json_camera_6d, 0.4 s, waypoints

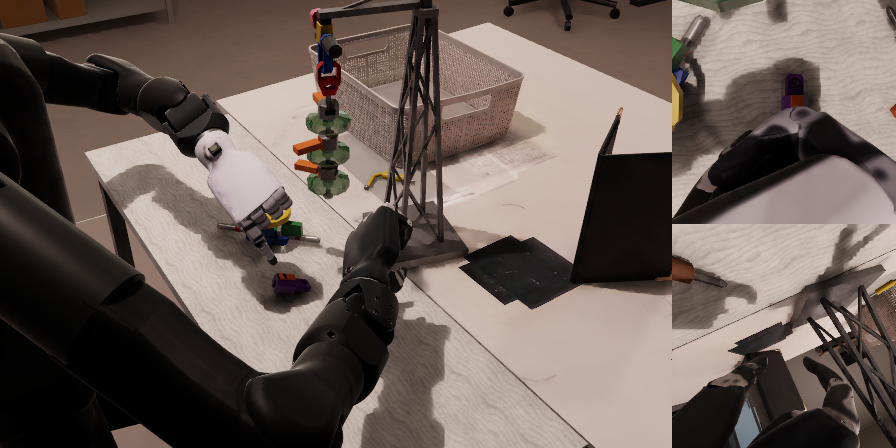R 81 46 967, 59 14 80, -40 -80 44, 34, tips 6 92 171, 8 147 179, -12 101 122, -23 102 121, -37 101 123. L -98 39 1017, 18 88 44, 37 35 -86, 44, tips 29 101 164, 31 167 168, 30 111 106, 50 114 101, 65 118 97. Camera 683, -1 -82 -58
{"right": {"position": [0.081, 0.046, 0.967], "rotation": [-0.702, 0.579, 0.415, -0.403, -0.803, 0.439], "gripper": 0.034, "thumb": [0.006, 0.092, 0.171], "index": [0.008, 0.147, 0.179], "middle": [-0.012, 0.101, 0.122], "ring": [-0.023, 0.102, 0.121], "little": [-0.037, 0.101, 0.123]}, "left": {"position": [-0.098, 0.039, 1.017], "rotation": [0.911, -0.318, 0.262, 0.371, 0.354, -0.859], "gripper": 0.044, "thumb": [0.029, 0.101, 0.164], "index": [0.031, 0.167, 0.168], "middle": [0.030, 0.111, 0.106], "ring": [0.050, 0.114, 0.101], "little": [0.065, 0.118, 0.097]}}

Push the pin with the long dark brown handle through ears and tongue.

{"right": {"position": [0.072, 0.075, 0.938], "rotation": [-0.505, 0.746, 0.434, -0.599, -0.665, 0.446], "gripper": 0.032, "thumb": [0.006, 0.092, 0.171], "index": [0.008, 0.147, 0.179], "middle": [-0.012, 0.101, 0.122], "ring": [-0.023, 0.102, 0.121], "little": [-0.037, 0.101, 0.123]}, "left": {"position": [-0.077, 0.059, 1.012], "rotation": [0.949, -0.309, 0.068, 0.238, 0.553, -0.799], "gripper": 0.043, "thumb": [0.029, 0.101, 0.164], "index": [0.031, 0.167, 0.168], "middle": [0.030, 0.111, 0.106], "ring": [0.050, 0.114, 0.101], "little": [0.065, 0.118, 0.097]}}
